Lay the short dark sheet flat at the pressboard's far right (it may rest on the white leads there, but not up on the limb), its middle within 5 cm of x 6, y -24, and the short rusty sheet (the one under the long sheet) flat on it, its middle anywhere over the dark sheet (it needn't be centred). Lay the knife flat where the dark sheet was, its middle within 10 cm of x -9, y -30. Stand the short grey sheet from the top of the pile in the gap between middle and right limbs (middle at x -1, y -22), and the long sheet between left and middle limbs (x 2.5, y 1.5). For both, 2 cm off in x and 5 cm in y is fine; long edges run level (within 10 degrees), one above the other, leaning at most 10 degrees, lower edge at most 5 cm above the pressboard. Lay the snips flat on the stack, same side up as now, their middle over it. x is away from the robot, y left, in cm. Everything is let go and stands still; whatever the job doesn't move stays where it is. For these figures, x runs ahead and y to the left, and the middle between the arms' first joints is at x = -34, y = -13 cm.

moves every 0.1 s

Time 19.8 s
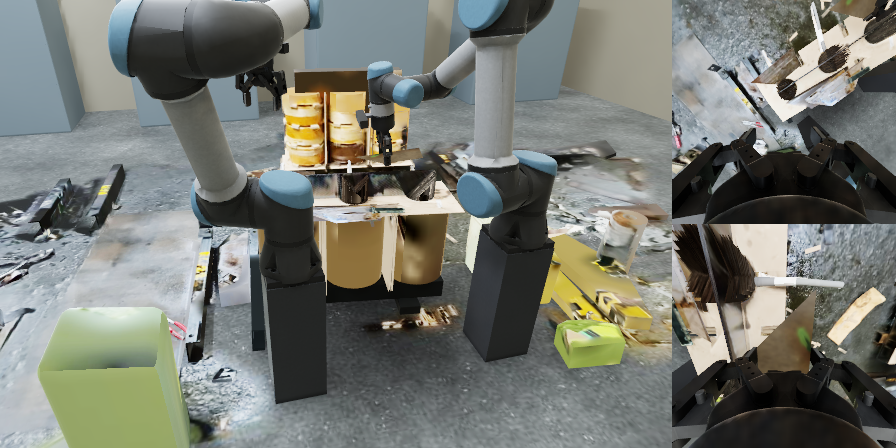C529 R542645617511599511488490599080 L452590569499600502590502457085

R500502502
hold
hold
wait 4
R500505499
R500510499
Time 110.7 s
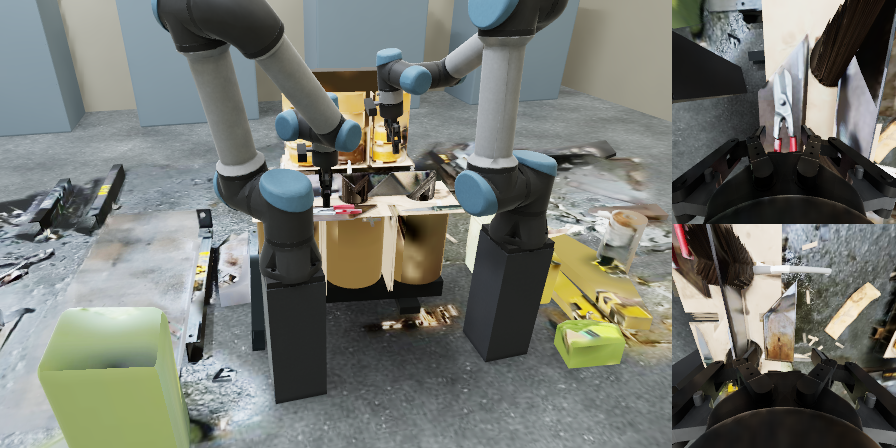C529 R548636619511599511488490599085 L495655563500600499490501600056

L501429501
L500424501
L500422501
L500439500
L500457500
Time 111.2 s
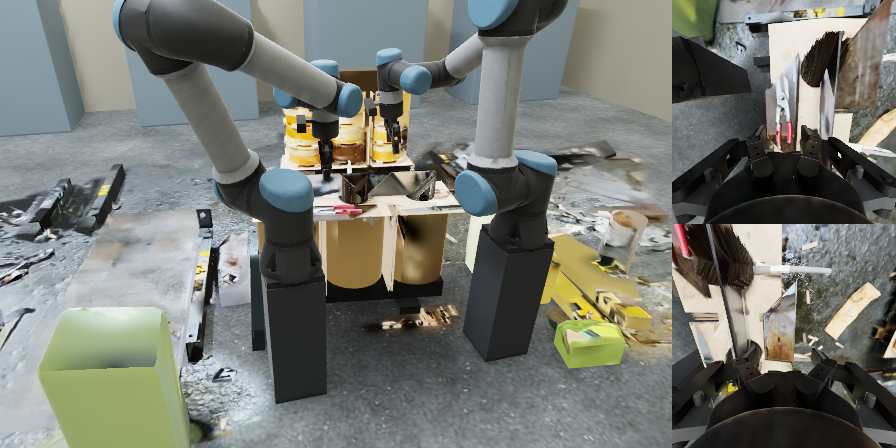C529 R548636619511599511488490599085 L495635563500600499491501600056

L499475500
L500486500
L500492501
L500496501
hold
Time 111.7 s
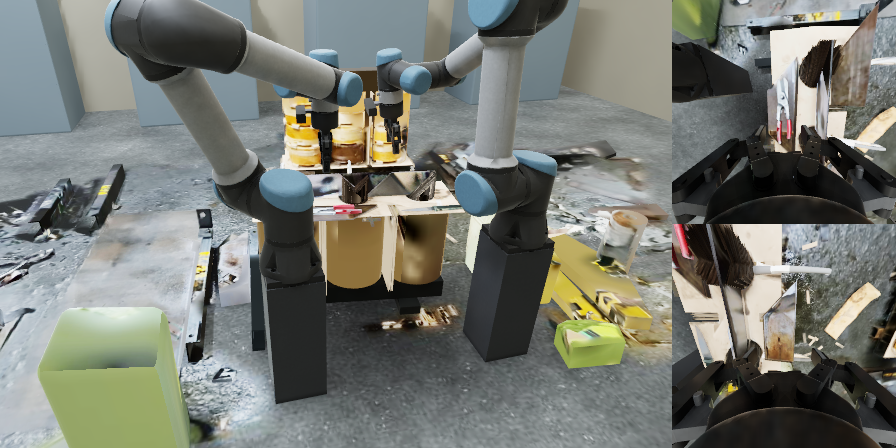C529 R548636619511599511488490599085 L495629563500600500490500600056

hold
hold
hold
hold
hold
L500502499
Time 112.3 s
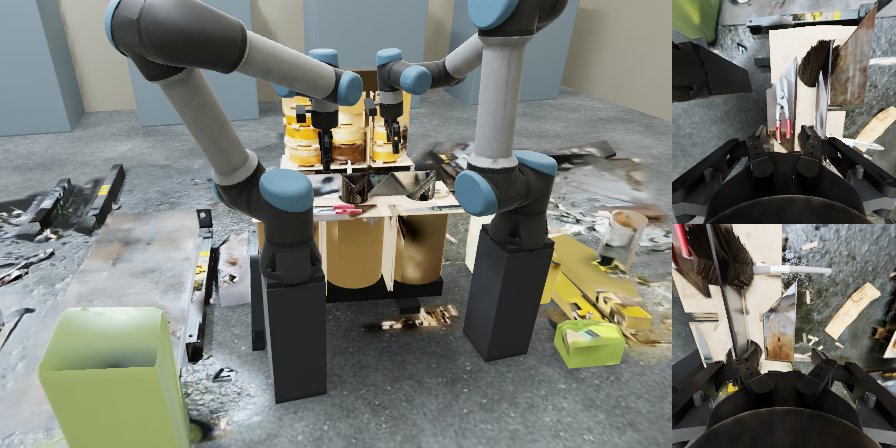C529 R548636619511599511488490599085 L495629563501600500490500600056

L500502499
hold
hold
hold
hold
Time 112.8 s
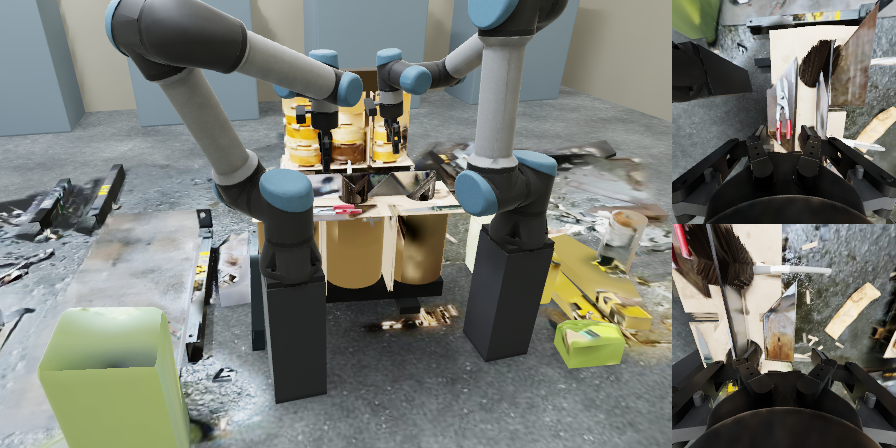C529 R548636619511599511488490599085 L495630563500600500490500600056

hold
hold
hold
hold
hold
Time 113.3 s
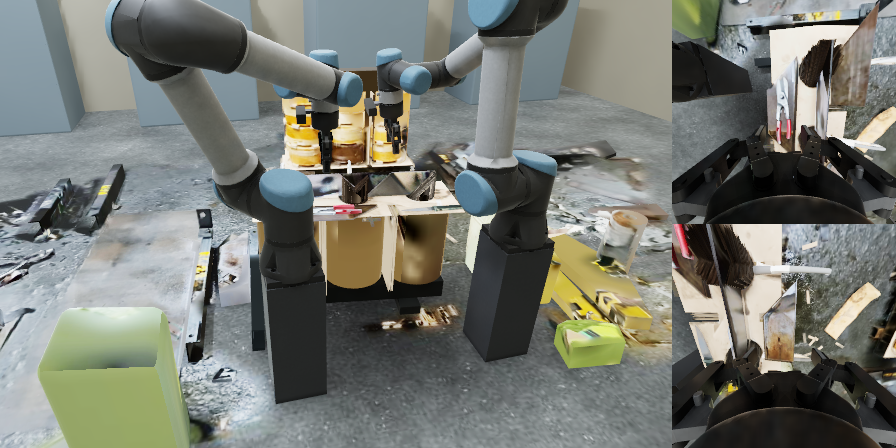C529 R548636619511599511488490599085 L495630563500600500490500600056

hold
hold
hold
hold
hold
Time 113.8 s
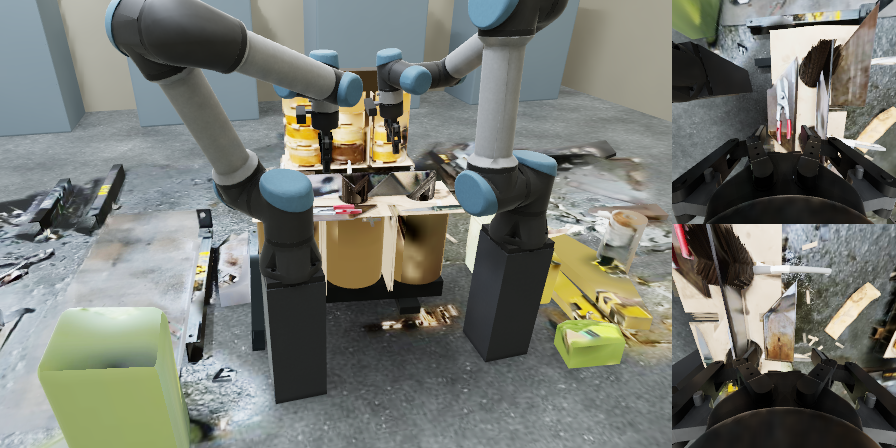C529 R548636619511599511488490599085 L495630563500600500490500600056

done
